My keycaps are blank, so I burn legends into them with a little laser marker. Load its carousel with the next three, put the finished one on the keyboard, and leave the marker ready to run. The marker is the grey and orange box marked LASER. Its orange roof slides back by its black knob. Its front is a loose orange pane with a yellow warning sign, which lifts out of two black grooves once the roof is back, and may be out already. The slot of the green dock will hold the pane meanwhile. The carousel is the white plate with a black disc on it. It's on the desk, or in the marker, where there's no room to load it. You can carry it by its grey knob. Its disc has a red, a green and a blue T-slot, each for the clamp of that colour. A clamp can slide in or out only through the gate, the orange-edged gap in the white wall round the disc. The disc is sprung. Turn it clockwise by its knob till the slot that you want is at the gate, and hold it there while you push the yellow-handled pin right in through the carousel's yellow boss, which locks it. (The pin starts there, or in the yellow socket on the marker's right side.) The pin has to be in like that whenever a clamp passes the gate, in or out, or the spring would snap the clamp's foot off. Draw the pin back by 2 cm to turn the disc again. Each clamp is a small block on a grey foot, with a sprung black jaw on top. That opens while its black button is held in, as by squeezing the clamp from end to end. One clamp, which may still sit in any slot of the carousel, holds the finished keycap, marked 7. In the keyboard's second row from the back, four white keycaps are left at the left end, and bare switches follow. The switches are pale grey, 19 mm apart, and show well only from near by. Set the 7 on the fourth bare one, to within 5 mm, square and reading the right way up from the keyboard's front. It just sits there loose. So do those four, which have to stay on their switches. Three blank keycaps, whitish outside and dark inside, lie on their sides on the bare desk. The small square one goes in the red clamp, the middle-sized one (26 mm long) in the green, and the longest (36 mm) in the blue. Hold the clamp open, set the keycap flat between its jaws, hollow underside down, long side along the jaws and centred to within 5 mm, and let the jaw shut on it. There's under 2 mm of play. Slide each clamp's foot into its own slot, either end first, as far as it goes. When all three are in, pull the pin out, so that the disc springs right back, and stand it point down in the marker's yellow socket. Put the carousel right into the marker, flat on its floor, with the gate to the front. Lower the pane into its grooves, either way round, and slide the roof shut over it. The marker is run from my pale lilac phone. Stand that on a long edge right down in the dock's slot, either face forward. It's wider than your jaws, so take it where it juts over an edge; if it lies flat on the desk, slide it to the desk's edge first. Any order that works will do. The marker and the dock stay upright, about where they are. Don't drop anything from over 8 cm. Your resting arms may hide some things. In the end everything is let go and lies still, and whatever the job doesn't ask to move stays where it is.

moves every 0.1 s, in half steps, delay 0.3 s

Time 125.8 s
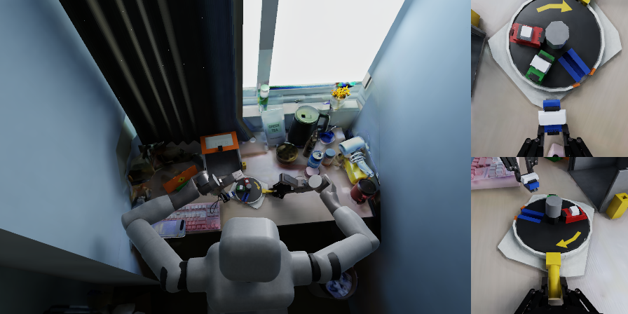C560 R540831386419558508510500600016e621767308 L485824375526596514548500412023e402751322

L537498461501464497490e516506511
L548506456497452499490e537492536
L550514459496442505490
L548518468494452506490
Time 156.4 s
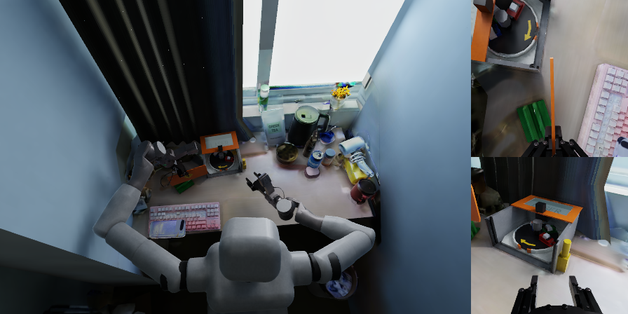C560 R512809398447529579582496557044e617769310 L439794396535594506533494406004e391729314

R472508489501510502500 L597490557505510504497
R483506492e483514492 L598496559502508503497
L592498556
L582500552501504502496
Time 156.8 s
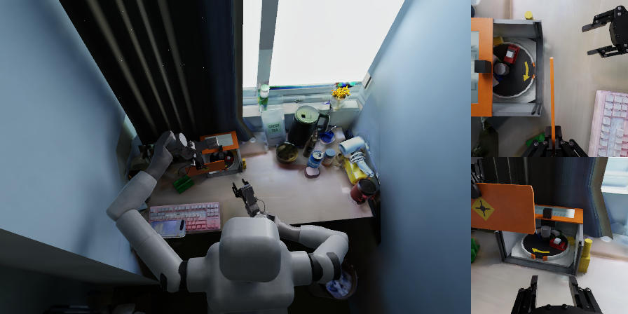C560 R498810391461523589591500540044e601785310 L461789404534594505521498402004e402725326

L547514534
L520526513e526494512
L499520506e507490503
L495508503
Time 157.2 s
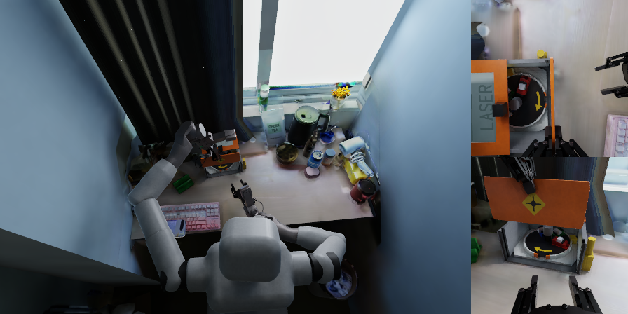C560 R497811391461524589592500540044e599786309 L479789414533594505517499401004e417724337

L498498504
hold
hold
hold
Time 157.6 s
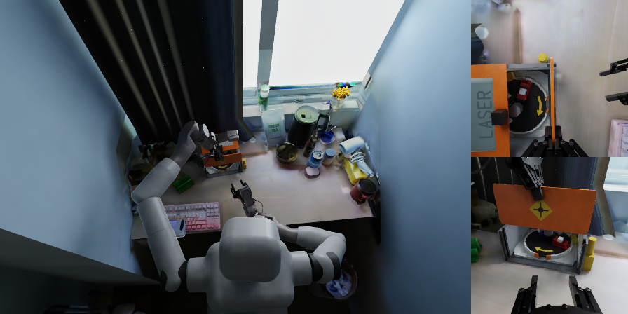C560 R497811391461524589592500540044e599786309 L480792415533594505517499401004e420724338

L499508498
L499516494502498499497
L500520493
L500520493
L502516496
L501518497e503492501
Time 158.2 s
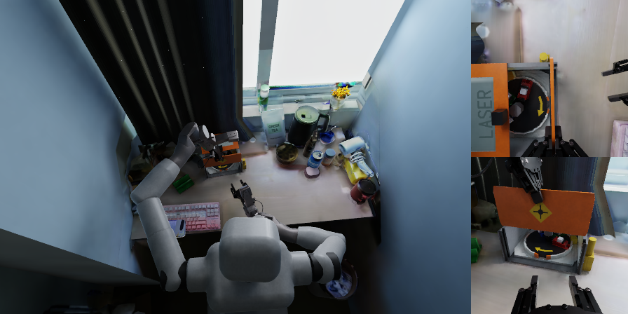C560 R497811391461524589592500540044e599786309 L479794415533594506518500402004e419724338

L502518499e503490501
L496518500
L500510500
L499504498
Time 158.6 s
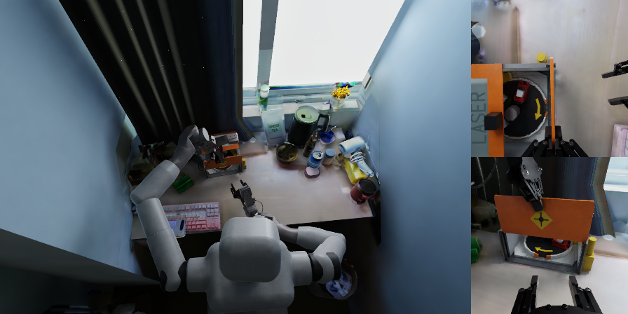C560 R497811391461524589592500540044e599786309 L480797415534594506518500402004e419725338

hold
hold
hold
hold
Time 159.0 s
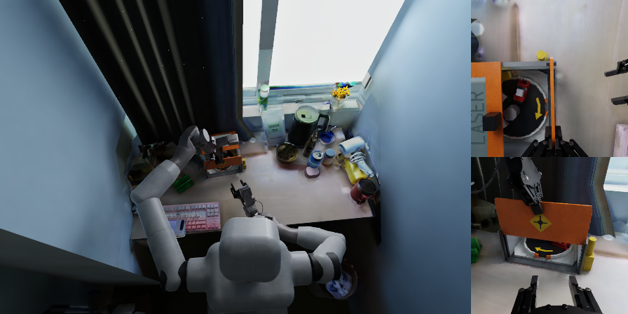C560 R497811391461524589592500540044e599786309 L480798415533594506518500402004e419725338

L502512499
L502522499
L500536500
L502542499
L502550499
L502552499
L501552497
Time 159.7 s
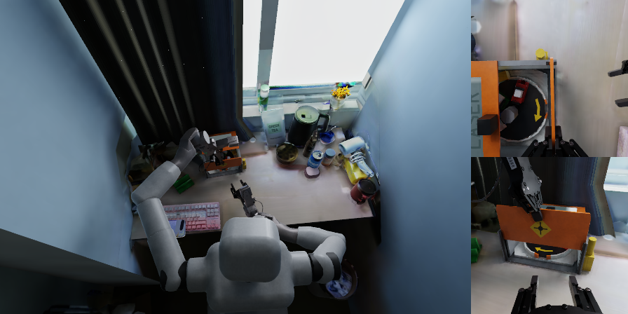C560 R497811391461524589592500540044e599786309 L480803415533594506518500402004e419727338

L499548498
L499536498
L500526500
L500520500
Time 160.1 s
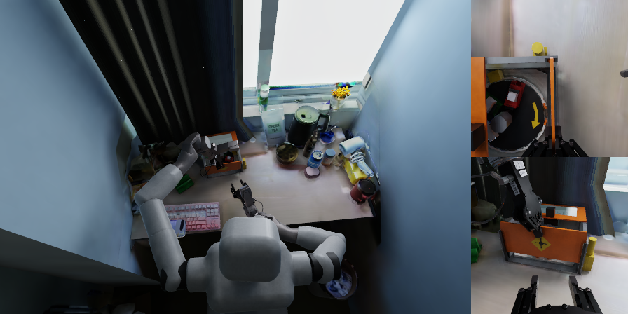C560 R497811391461524589592500540044e599786309 L480813415534594506518500402004e420732339

L500520500
L500512500
L500506500
L499504498
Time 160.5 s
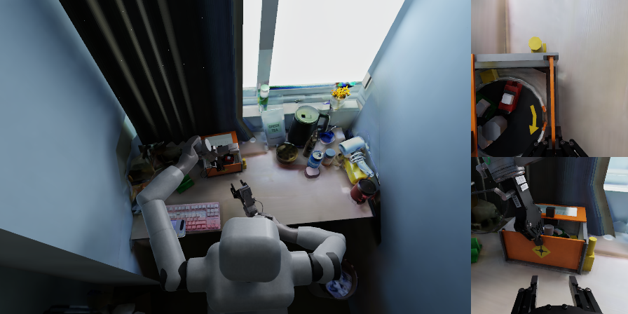C560 R497811391461524589592500540044e599786309 L480818415534594506518500402004e421734339

L499504498
L500504500
L500504500
L499504498
L499504498
L499504498500500500518
L499504498500500500518
L499502498498500501515
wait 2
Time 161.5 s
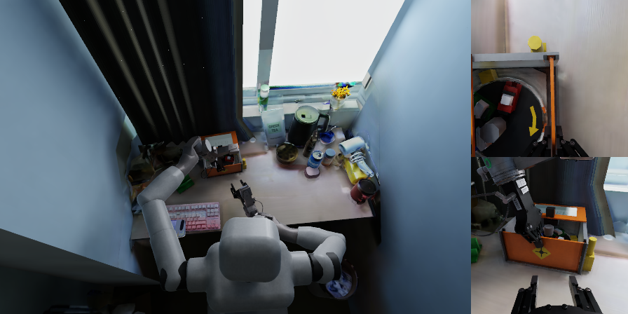C560 R497811391461524589592500540044e599786309 L480819415534594506518500402012e421735339

hold
hold
L498474501502498499500
L498450501
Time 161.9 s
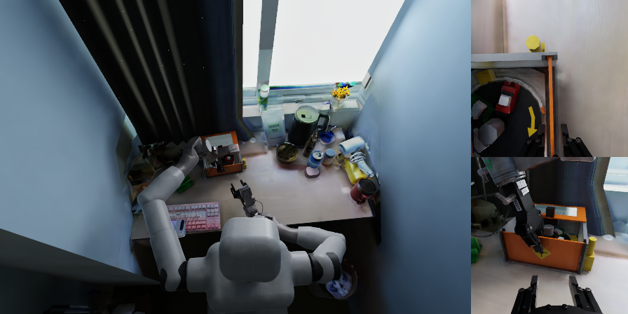C560 R497811391461524589592500540044e599786309 L480819414533594506518500402021e421735339

L494448494511480491513
L489460486520462483513
L480482468524452478508
L484492463526448474500
L483498458528448473500
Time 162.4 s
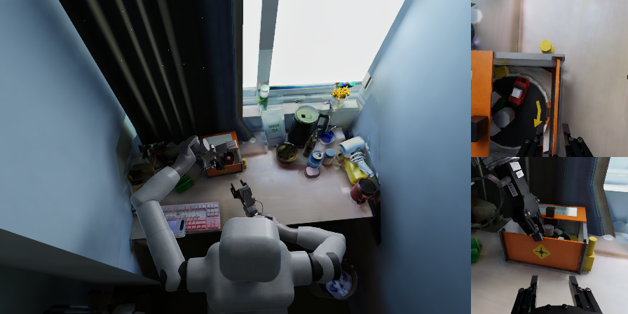C560 R497811391461524589592500540044e599786309 L478811415535592516529505404029e414734335

L481500458528446473500
L480500456527448476500e462588406
L480502456528452478500e477576413
L482502452529456482500
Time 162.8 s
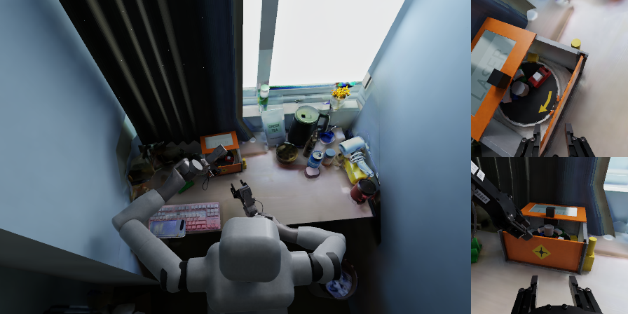C560 R497811391461524589592500540044e599786309 L473808411537579549565516426033e397746317

L481506446526460489500
L482504441526466496500
L478504438527470502500
L476508423527474514500
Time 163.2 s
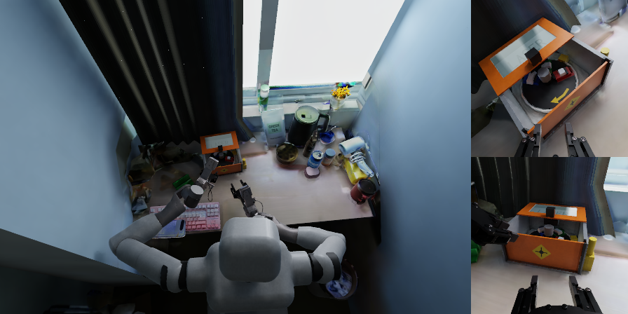C560 R497811391461524589592500540044e599786309 L467807404523560577588520458033e391759302

L471510412529476524500
L475510403525484536500e513546449
L473514397521490546500e511542439
L471514393520492547500
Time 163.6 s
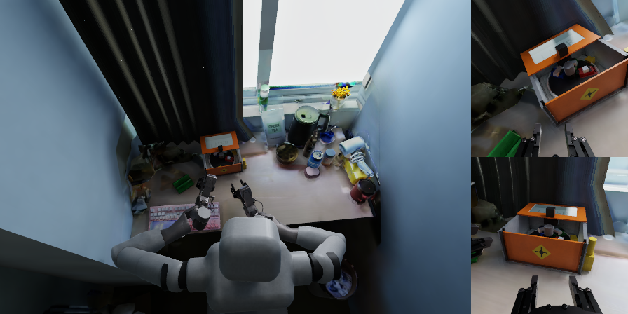C560 R497811391461524589592500540044e599786309 L459804393500540592593534486033e392766294

L468516392517494546500
L467514394517496542500e508522377
L457520390516494537500
L456522391514496529500
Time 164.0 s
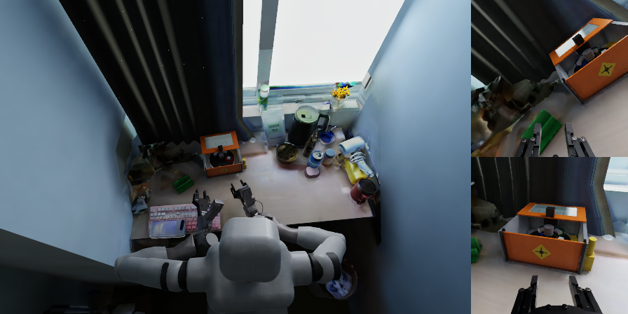C560 R497811391461524589592500540044e599786309 L453803374483517597578563503033e394773282

L455518394513496525500
L455514394513496518500e521468371
L455516394512498511500
L452518396509500511500
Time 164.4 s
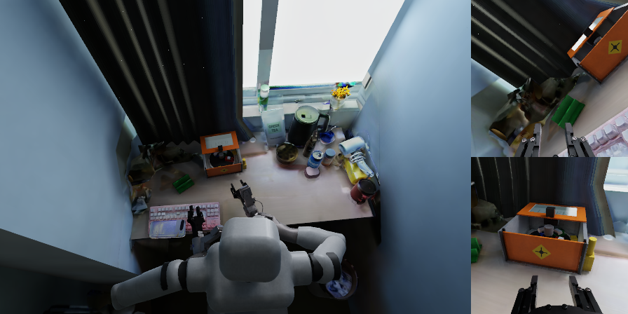C560 R497811391461524589592500540044e599786309 L446802353480496598560579515033e395773259

L449516400509500511500e549450382
L443524413504502518500e544450404
L435536423497504525500
L432542444493510535500
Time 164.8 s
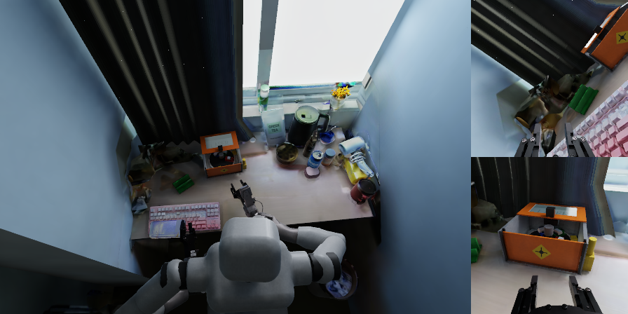C560 R497811391461524589592500540044e599786309 L438802331483481597553581525033e401765235

L433548457490514541500e498466482
L427554470486516549500e489470493
L420562477481516552500
L427560489484516550500
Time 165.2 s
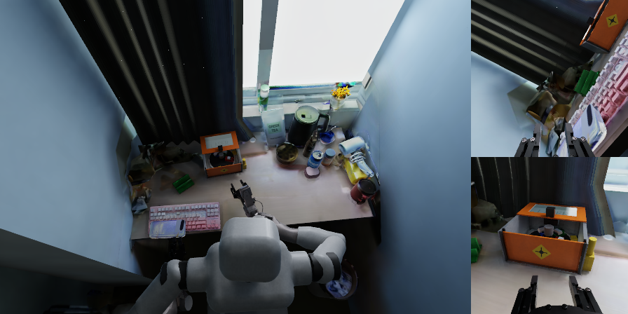C560 R497811391461524589592500540044e599786309 L428809320493480598539590521033e404758225

L436560495485516547500e493500507
L464546513491510527500e516520495
L478530525498500508500
L495514522
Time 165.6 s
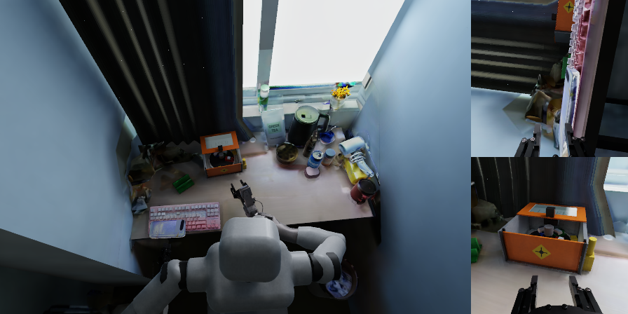C560 R497811391461524589592500540044e599786309 L415821316510492599507599507033e401754226

L498506508
hold
hold
hold
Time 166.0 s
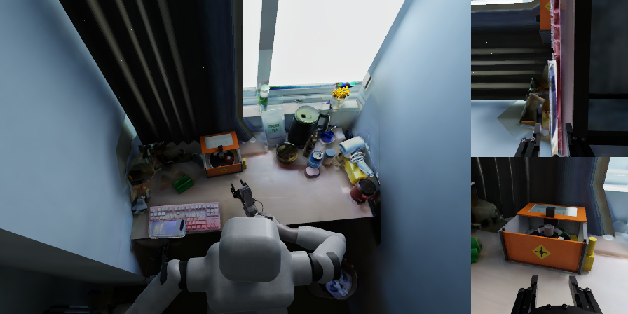C560 R497811391461524589592500540044e598787309 L411826320513495599500600505033e402757226

R490490518497502499500
R481478533496506498500
R465452564496514498500 L501500513
R450442583494516499500 L503500527e517512489
R442440604496516500500 L504494533e521516489
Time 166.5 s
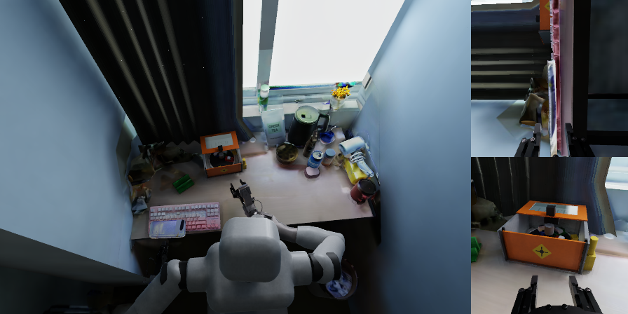C560 R495810394463526589592500538044e594787312 L411826320513495599500600505033e403758226

R446454614496516500500e384496544 L498490532
R452472620496514500500e386486540 L499492529
R454486618496514500500 L503494527
R463492608497512499500 L501494525e512512497
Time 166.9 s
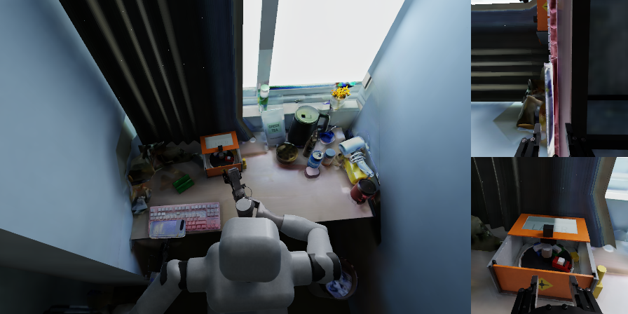C560 R487802410472531591596499529044e579787320 L412827324513496599500600504033e405760225

R466488592498508501500 L500494523e515512493
R477492566499506498500 L497492514
R486492546500506500500 L498494508
R493494523 L499496503500500500467
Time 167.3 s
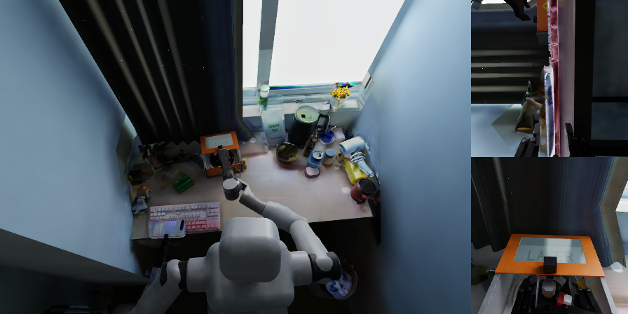C560 R478800431480533592598500521044e560782328 L413827328513496599500600504033e406761225

R498496508 L499496503500500500467
L498496501500500500479
L498502501500500500489
L500502500500500500489
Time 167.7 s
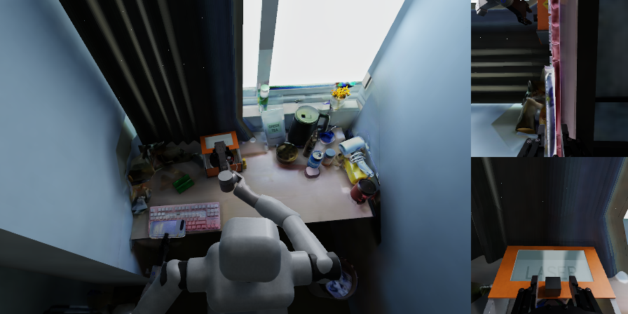C560 R475800439483534592598500518044e552777331 L413826330513495599500600505017e407762225

L499502498500500500489
L499490498
L499478498
Re508488514 L500468500e506480482
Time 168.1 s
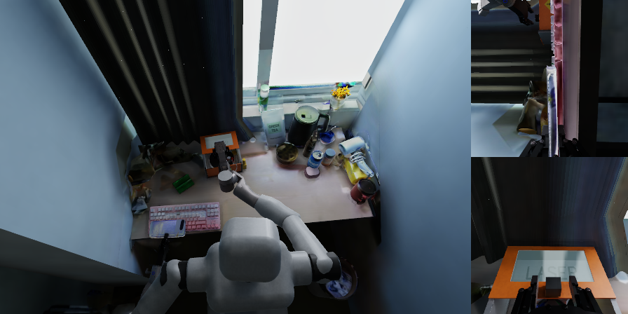C560 R475799439483534592598500518044e552777332 L413826330513495599500600505012e407762225

Re510486515 L499460503e509480480
R505496504 L499460503
L501464502
R502504499 L502476503
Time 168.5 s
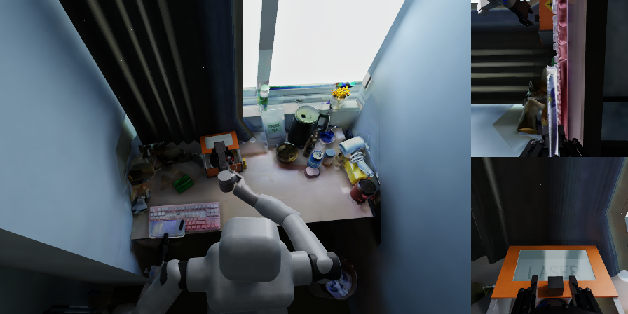C560 R475799439482534592598501519044e552776332 L412823329513497599500600503012e407759223

R500504500 L500486504
L499490503
L499490503
L499490503
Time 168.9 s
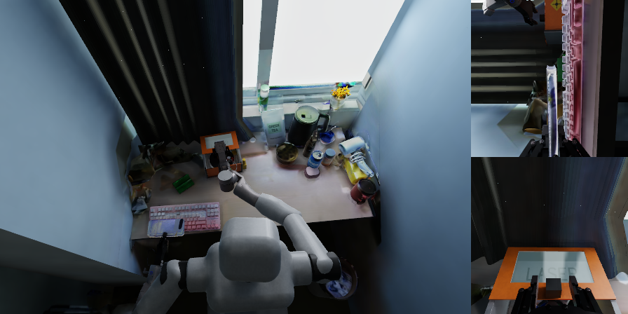C560 R475799439482534592598500518044e553775333 L413819329513497599500600503012e407756221

L499492503
L499494503
hold
hold
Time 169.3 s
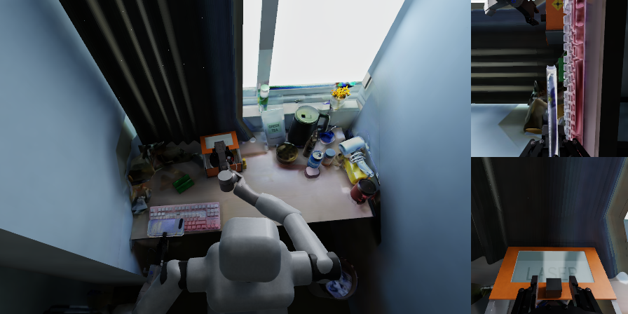C560 R475799439482534592598500519044e553775333 L413818330513496599500600504012e407756221

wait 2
R500516504 L500480514490494499490
R501534509 L498460527481488500490
R498536508499502498500 L506442551475482497490
R495532508 L509442567470476493490
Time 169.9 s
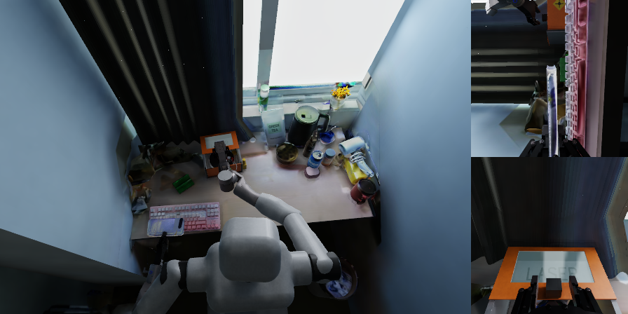C560 R475800440483534593598501518044e553775333 L412817330512497599500600503012e407755221

R492516503500500500474 L519454587471472487490
R496504500500500500474 L524472598474470485490e514556508
R494498499500498500483e505488511 L527478608475470487490e503594536
R500500500500500500495e507488512 L526474613477470486490
